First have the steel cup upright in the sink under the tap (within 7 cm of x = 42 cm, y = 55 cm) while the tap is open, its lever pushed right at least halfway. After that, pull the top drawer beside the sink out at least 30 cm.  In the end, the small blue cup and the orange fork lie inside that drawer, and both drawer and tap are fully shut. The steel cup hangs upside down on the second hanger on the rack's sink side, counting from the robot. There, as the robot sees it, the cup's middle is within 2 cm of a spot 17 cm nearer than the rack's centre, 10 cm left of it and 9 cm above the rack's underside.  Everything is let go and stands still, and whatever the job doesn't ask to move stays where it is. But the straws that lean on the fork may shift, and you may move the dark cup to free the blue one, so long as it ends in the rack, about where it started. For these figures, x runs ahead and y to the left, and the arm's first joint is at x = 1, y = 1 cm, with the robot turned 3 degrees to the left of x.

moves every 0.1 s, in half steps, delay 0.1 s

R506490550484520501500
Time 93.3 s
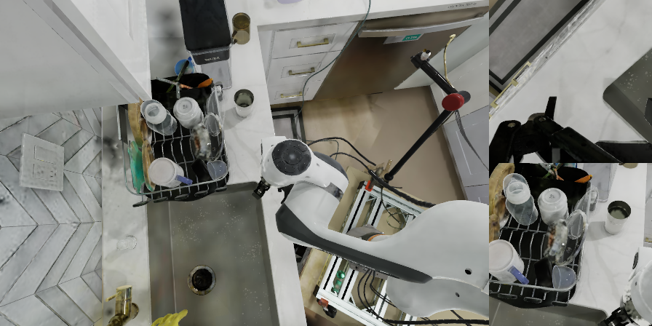C578 R521690280498600502437500423088e615576222

R512482602466540501500
R515472646452558503500
R510468674443562503500
R504470681440564504500
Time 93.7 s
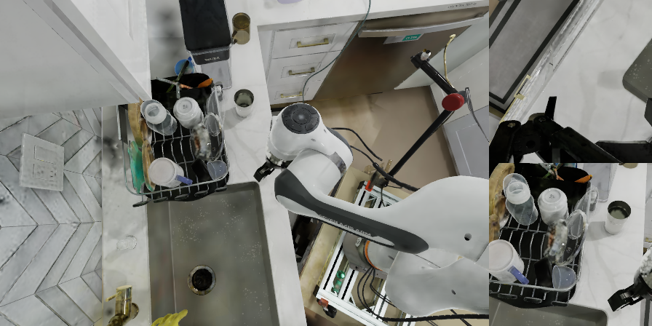C578 R526686295494599485420486442088e610577229

R496472679440562504500
R488476673441560502500
R484478668441560502500
R478484657441562502500
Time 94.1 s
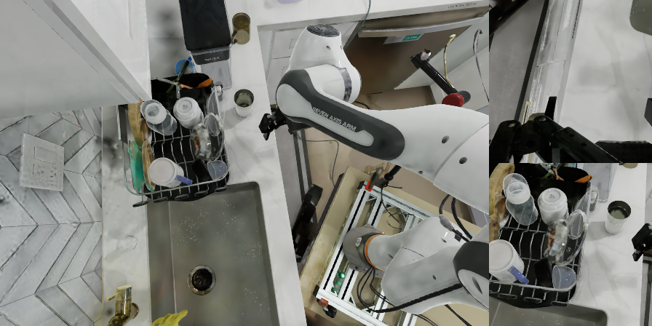C578 R529682320481590461406472479088e597583247

R475490646439564501500
R469498625439564501500
R466504613439564501500
R462508595439564501500
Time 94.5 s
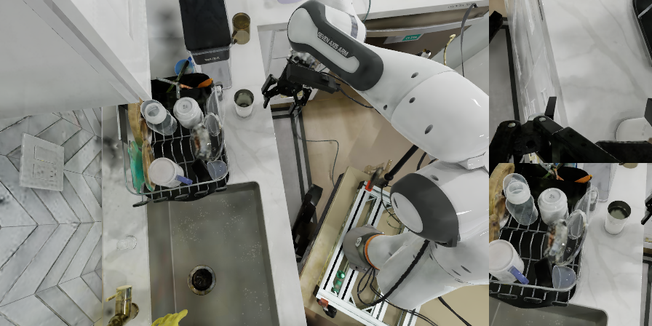C578 R527681338463575446407469521088e589595266

R459510582439564501500
R459510573438564503500
R461510570438564503500
R463508566440564504500
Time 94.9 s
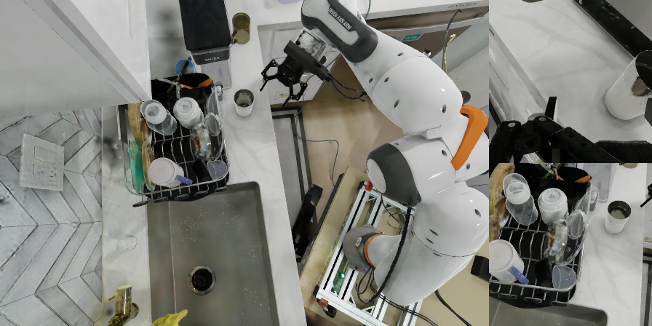C578 R522685349442558443422480559088e588606279

R464506565439564506500
R448510537451550505500
R433518509465536503500
R441514498479522501500
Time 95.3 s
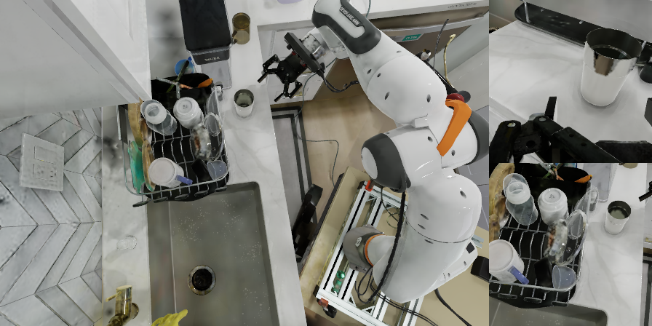C578 R518687356427544447439494579088e589611284

R456506494488512501500
R477496497493508501500
R489490504496508500500
R494490508496508500500
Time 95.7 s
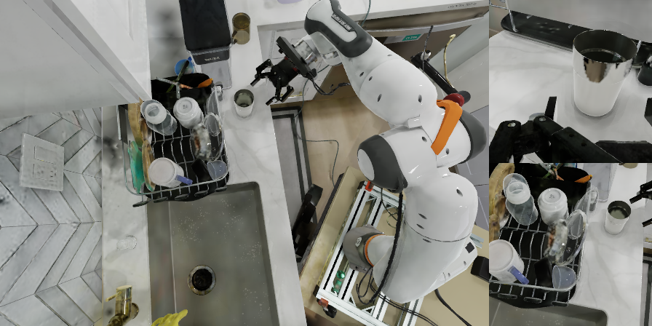C578 R512690354425541448442499582088e588612284

R495490506496508500500
R496492504497506501500
R497492501
R501494498
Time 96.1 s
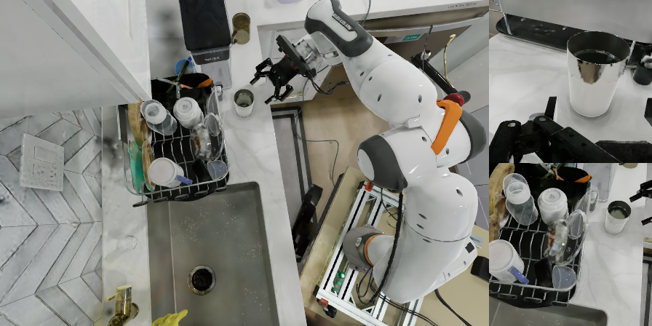C578 R511689355424540450445500583088e588612284

R501494498
R502496496
R499496497
hold
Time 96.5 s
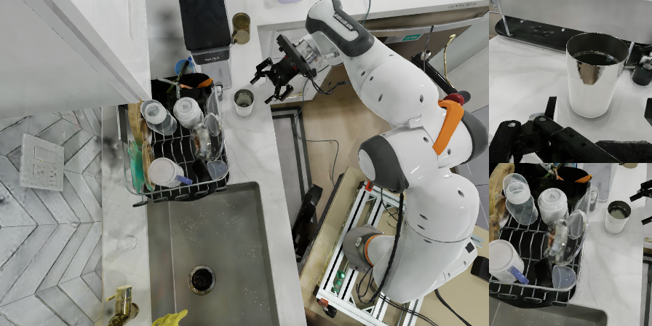C578 R511689355423540450445500584088e588612284

hold
hold
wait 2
R485512490
R468522480
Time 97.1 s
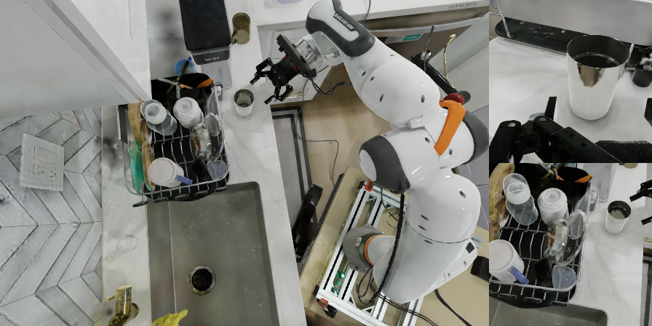C578 R511689355423540450446500584088e588611283

R453530468
R443534463
R442536460
R442534460
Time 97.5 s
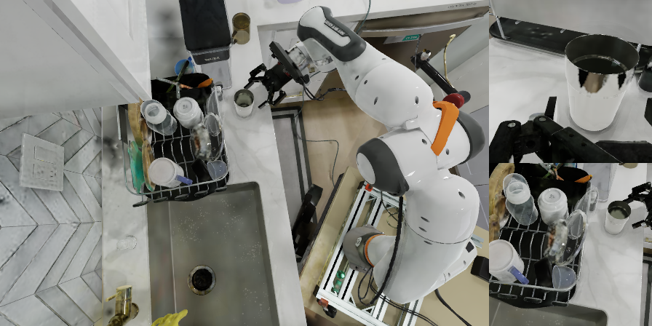C578 R505692351423540450446501584088e586611283

R462524472
R480514486
R497504496
R504500502
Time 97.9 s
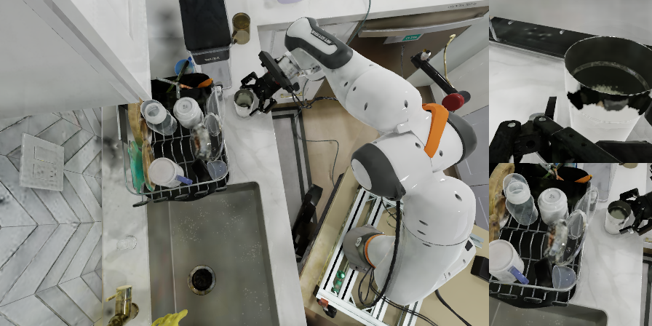C578 R498696346424540449446502584088e583612281

R504500502
R504500502
R504502502
hold
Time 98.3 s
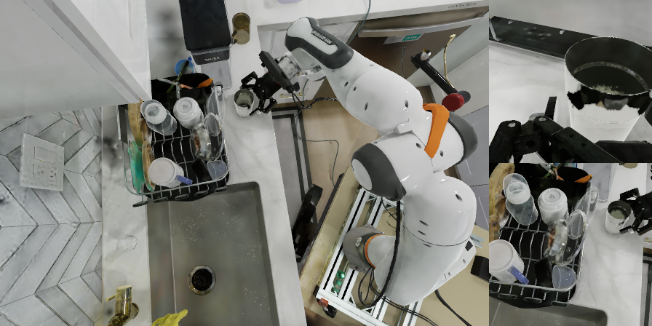C578 R498696347423540450446500584088e583611281

hold
hold
hold
hold
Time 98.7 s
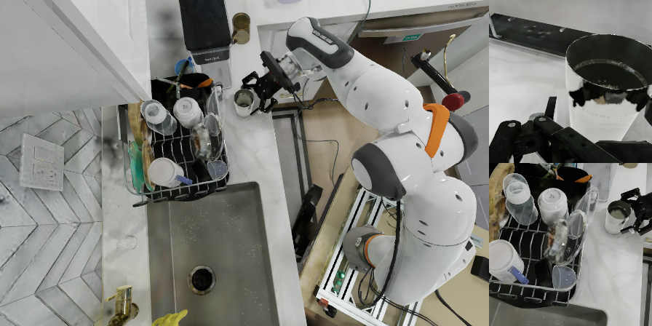C578 R499696347423540450446500584088e583611281

hold
hold
hold
hold
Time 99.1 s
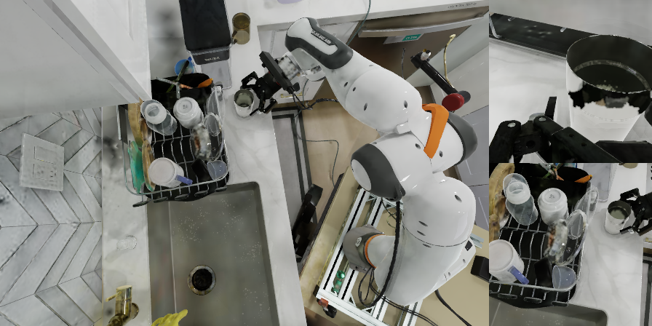C578 R498696347423540450445500584088e583611281

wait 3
R500498500497500501460
R500498500497500501460
R500498500497500501460
R501500498498500499460
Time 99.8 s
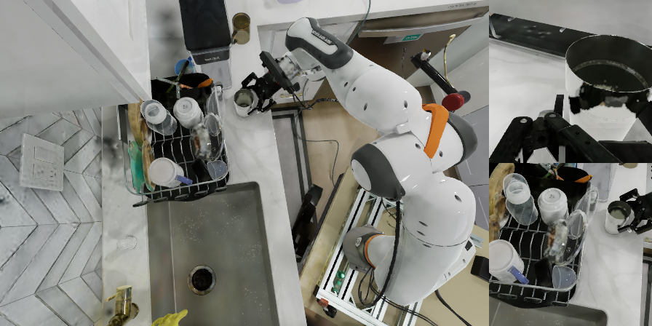C578 R498696347423540450445499584070e583611281

R501500498498500499460
R501500498498500499460
R501500498498500499460
R501500498498500499460
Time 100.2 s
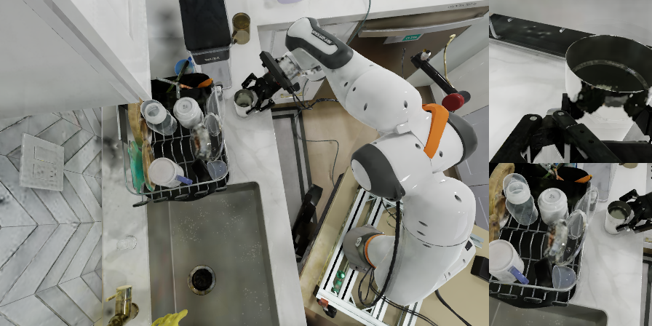C578 R498696347423540450445499584063e583611281

hold
hold
hold
hold
R509464500
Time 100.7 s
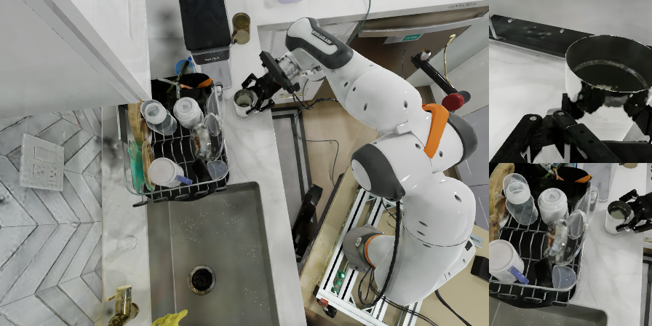C578 R498696347423540450446500584063e583611281

R516426499
R523414467503496499490
R527416431504494497490
R531444379504490496490
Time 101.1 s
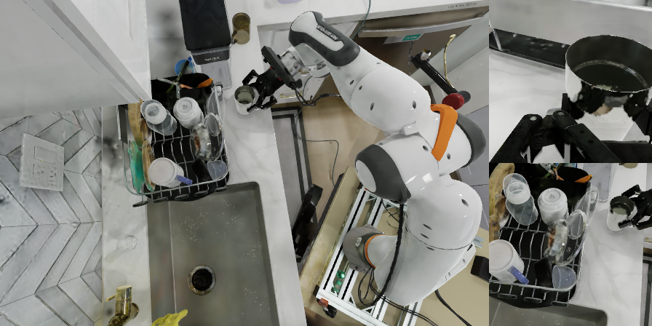C578 R500687345423539449445500584063e585606277

R531470339505486494490
R531488315510484494490
R531498306512484493490
R533500307515486492490
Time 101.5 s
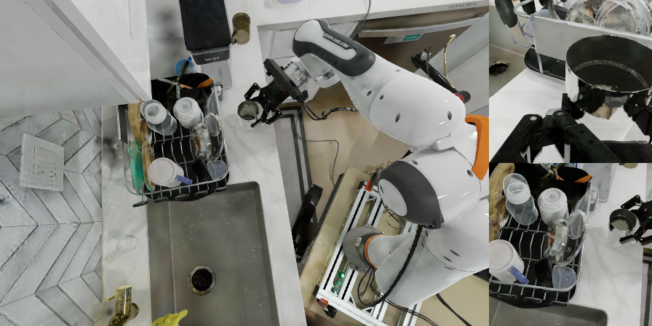C578 R502683325427539444440502580063e588595267

R537498308517486493490
R538496311518486495490
R539494314518486495490
R539494318518486495490
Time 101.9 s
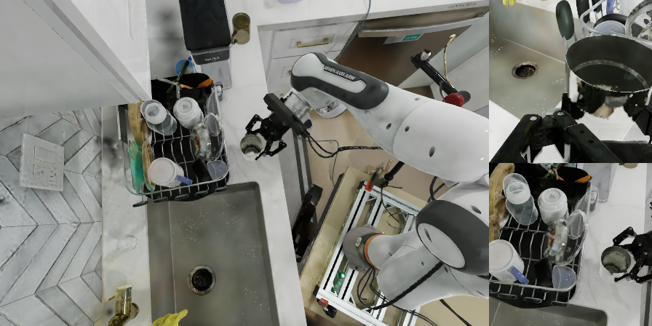C578 R505682297433542439434503575063e594585252

R540496321519486494490
R533500325521484495490
R527502328520484496490
R510512335518484495490
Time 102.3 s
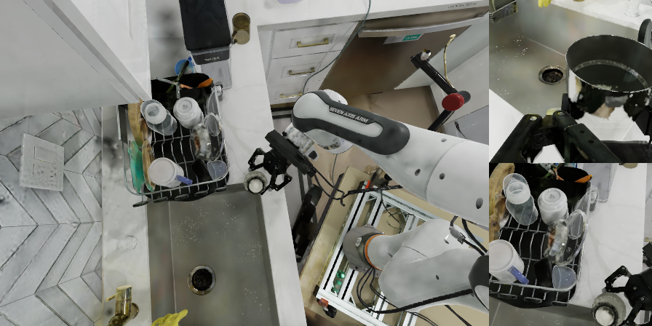C578 R509682269439545435428503570063e604578236

R496518342517484497490
R471530352514486498490
R452538358512486499490
R436548363509484500490
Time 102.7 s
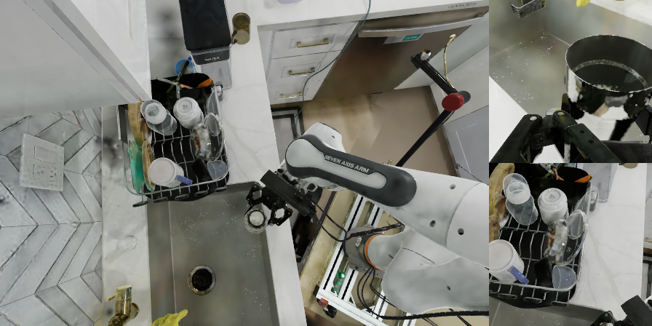C578 R507687240448549430421503561063e609576226

R425554367509482500490
R417560370508482502490
R412566372506480501490
R404568374505480503490
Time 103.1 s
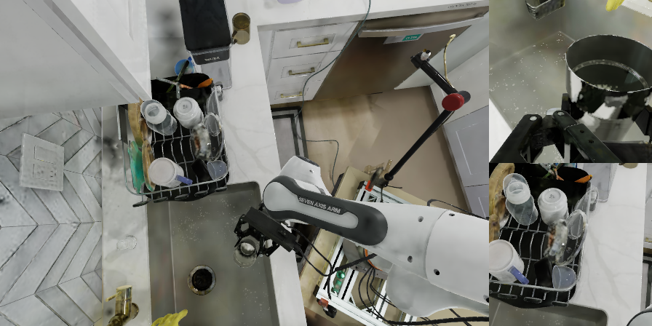C578 R499694216455551426416504554063e603577225

R397570375505480503490
R393578378504482506490
R390588379501484507490
R392600384498488508490
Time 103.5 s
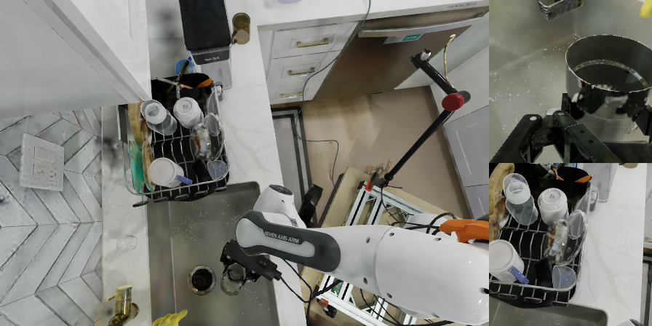C578 R491702198462551423412505547063e590580227

R392612389497490510490
R392624393496494512490
R393634396494496513490
R395640397493498514490
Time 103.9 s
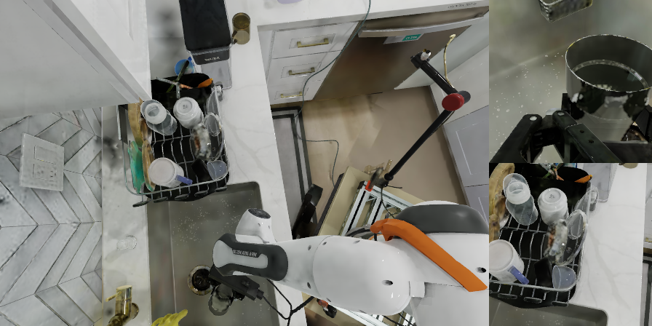C578 R479719178465548419409505542063e569592230

R395642397492500516490
R398642405495500515490
R403642412496500513490
R421634439498502513490
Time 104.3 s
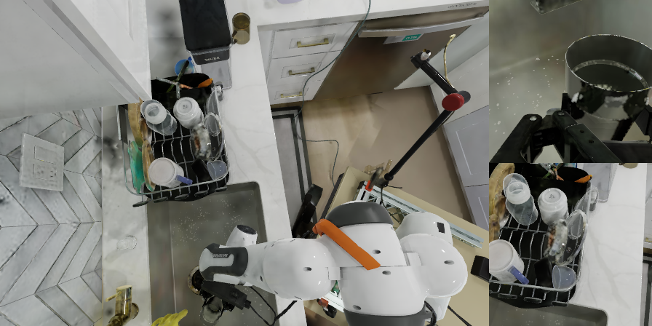C578 R471735165465542417409504541063e552606231

R436626462499502511490
R450606484503502508490
R457584497505502509490
R462554501505502507490
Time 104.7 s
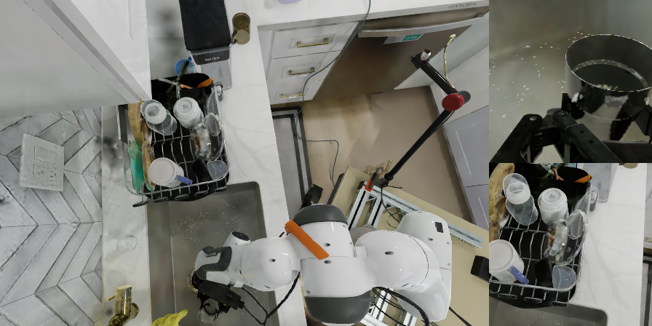C578 R466752158464539415409504541063e542622231

R468530502505502507490
R473516500507500508490
R476510499507500508490
R478508500507500508490
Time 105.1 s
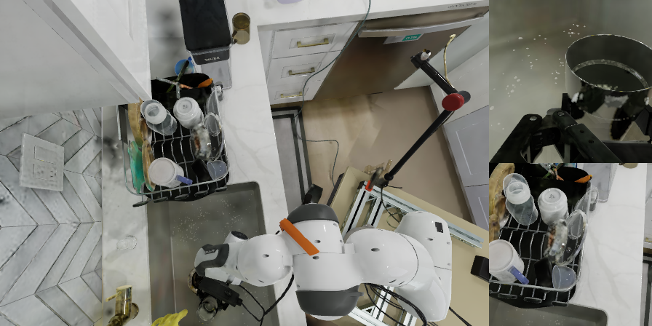C578 R464756159463539415409504541063e540627231

R480510499506500505490
R485510499506500505490
R490510497
R496508500
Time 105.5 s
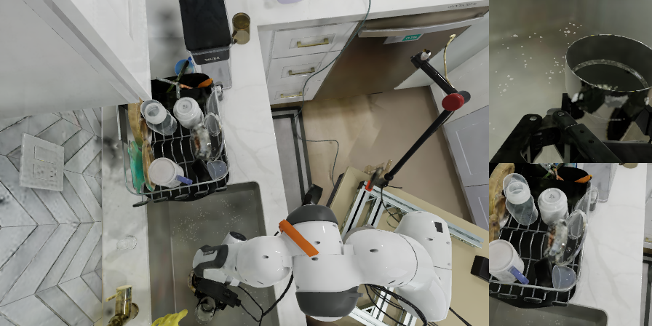C578 R462756159462540416409501541063e539628230

R497504501
hold
hold
hold
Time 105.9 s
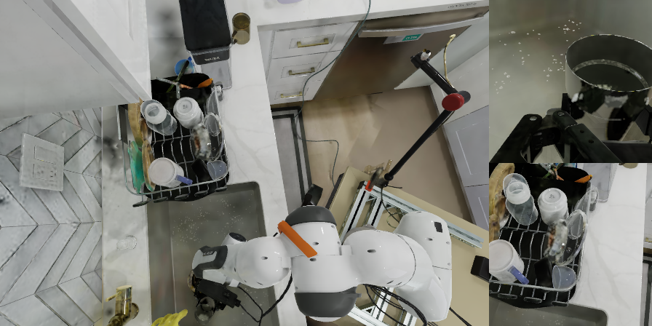C578 R462757158462540417409499541063e539629230

hold
hold
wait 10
R502498501498500499524
R504496502498500499524
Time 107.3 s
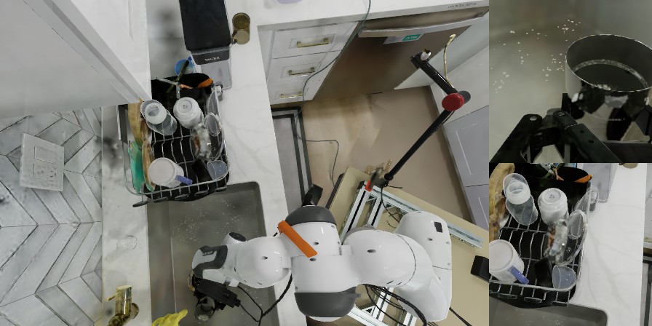C578 R462757159462540417409499541063e539629230

R504496502498500499524
R504496502498500499518
R517482533498500499509
R531466564
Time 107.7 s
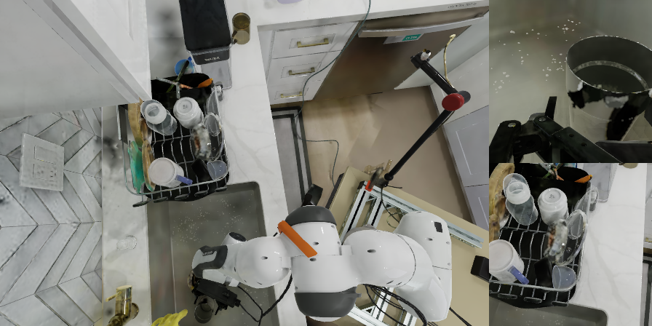C578 R462757159462540417409499542087e539628231

R538446590501500498500
R542430604504500500500
R523402598515498501500
R502378586525498499500
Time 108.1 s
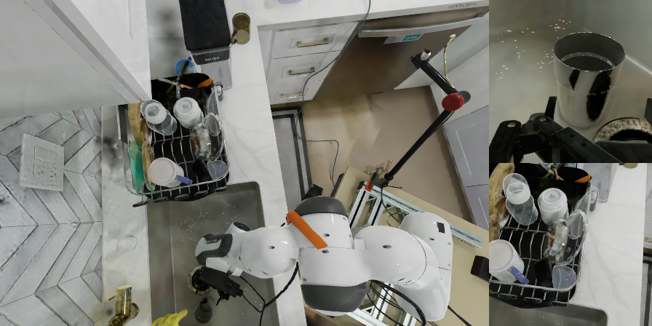C578 R463752171459541419410498545087e543621235

R482360576532500498500
R472352571539502497500
R466352568538506496494
R464356567535510497494
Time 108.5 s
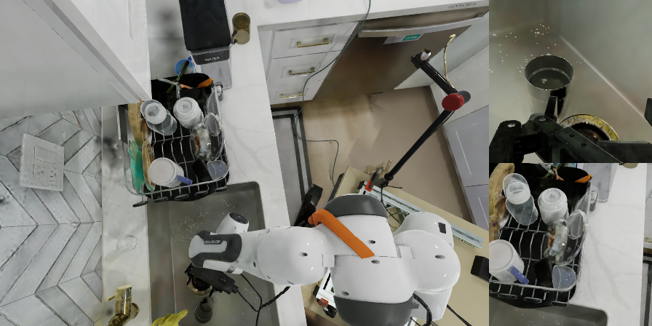C578 R456729185455552427412490547086e555603233

R459362565524516496481
R456366563517522497486
R448370559505528498469
R441372556496532498479
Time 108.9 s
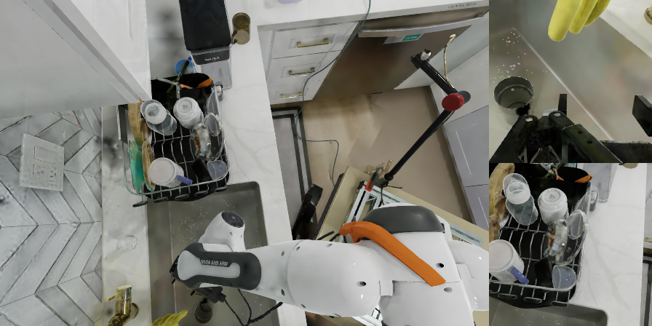C578 R447706194447557437418485556067e566592229

R431374549491536500468
R419374542487538500476
R404378531482538500482
R395384519479538498492
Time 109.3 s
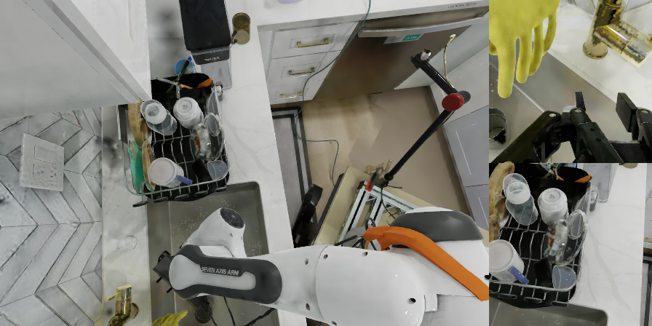C578 R437686201436553444430489570034e572588227

R386392508476536499500
R381396501476536499500
R409434499483526498500
R433472500489516499500
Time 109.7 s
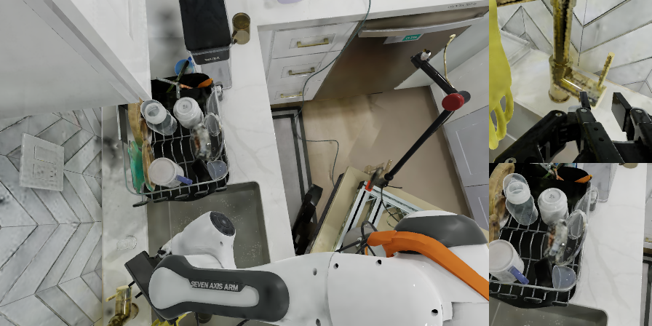C578 R424667202427547450442498582030e573588226

R459504502496508498500
R471518505499506497500
R475516505
R476512504
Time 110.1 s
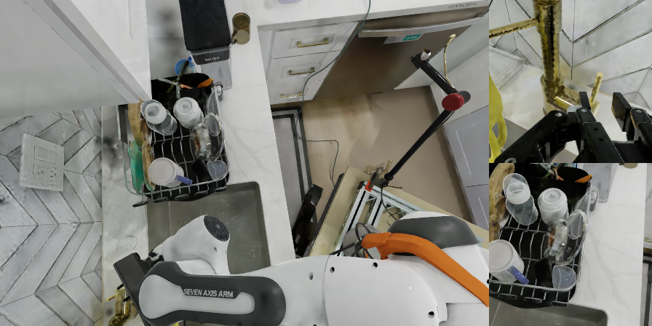C578 R422667202426546451445500583030e571589226

R479506501
R485504499
R491502500
hold
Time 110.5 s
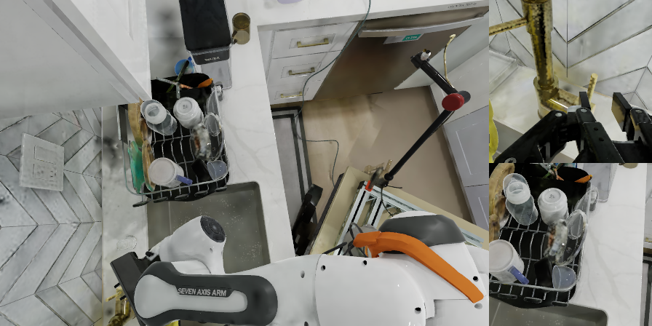C578 R419668202425546452446500584030e569590226

hold
hold
R504500500
R504500500
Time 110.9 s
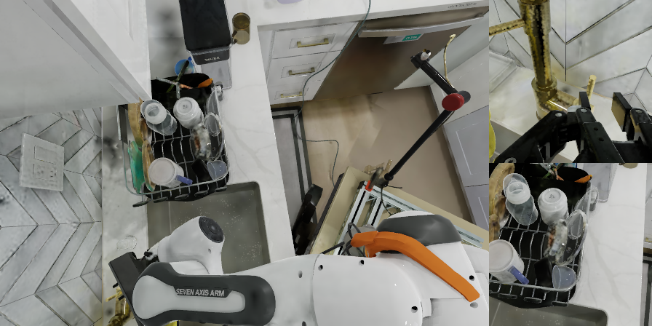C578 R418668202425546452446500584030e568591226

R504500500
R504500500
R504500500
R504500500
R504500500
R504500500
R504500500
R504500500
R504500500
R504500500
R504500500
R478516482
R452532465
R426548452
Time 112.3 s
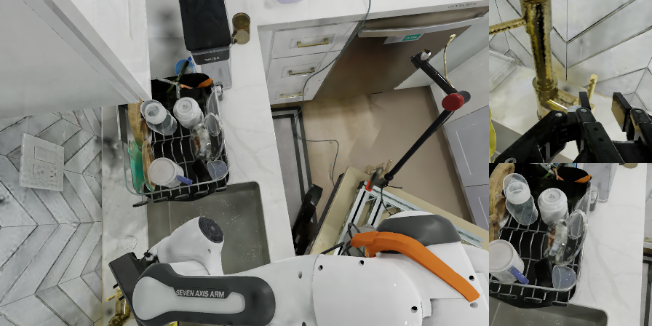C578 R418669201426547452445500584030e566592226

R403558443
R414548462
R432532480
R450516489
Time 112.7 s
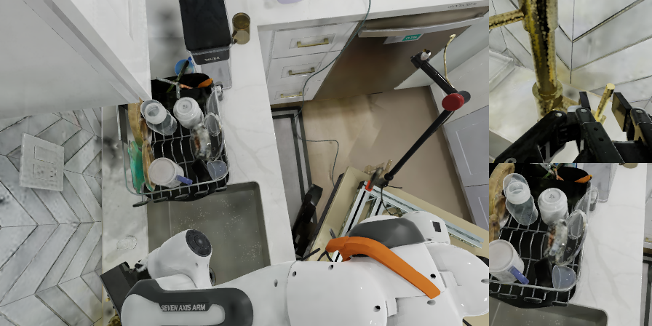C578 R411675195427548452445500584030e560597224

R463506497
R469500522
R471500546
R473504565
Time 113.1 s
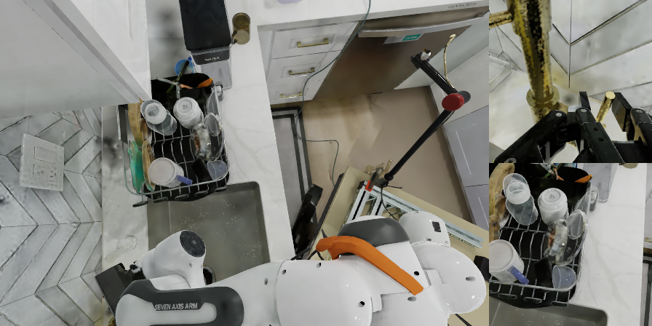C578 R408675195426547452445500584030e557600225

R475506577
R480506555
R482500536
R484496519
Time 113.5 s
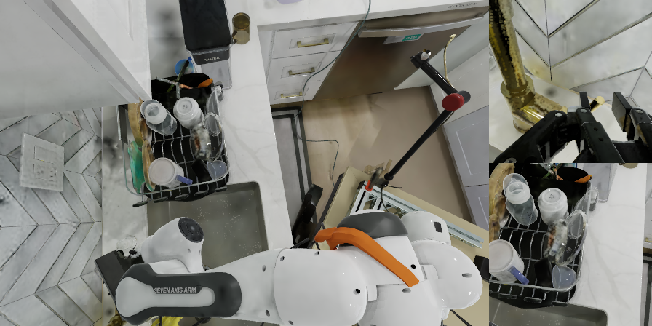C578 R406677204426548453446499584030e557600227

R485496508
R487498505
R489502504
R492504503
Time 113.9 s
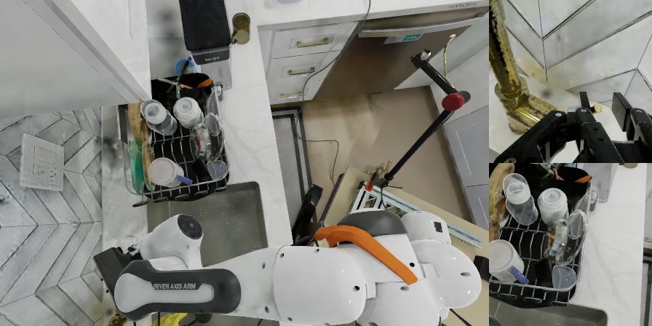C578 R405676204425547453446499584030e556601228

R494504504
R496502503
hold
hold
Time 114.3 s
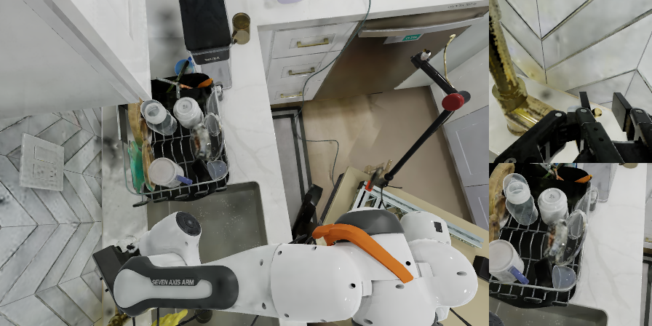C578 R404676205426547452446500584030e556602227

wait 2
R504500469
R509500437
R514500409
R517500390
R515502416
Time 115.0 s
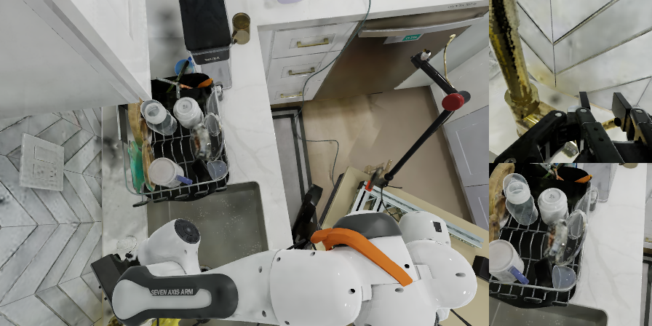C578 R404675197426546451445500583030e555602226

R519510440
R518516469
R516516486
R516514490
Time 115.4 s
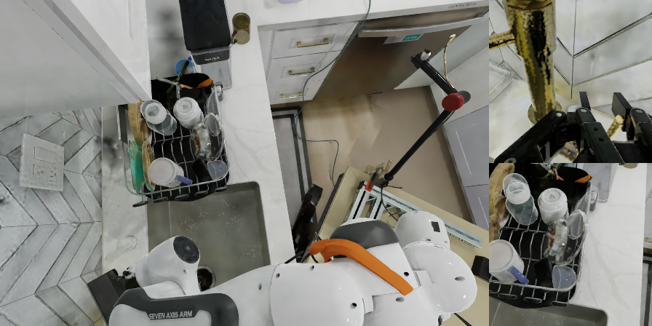C578 R405674190426546451445500583030e555602223

R515510492
R513506491
R513504491
R512504493
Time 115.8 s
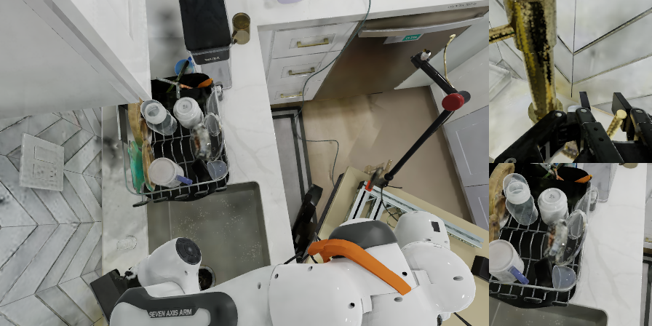C578 R405676190425546452446500584030e555602223

R512504493
R512504493
R512504493
R517500511
R521496530
R549478549
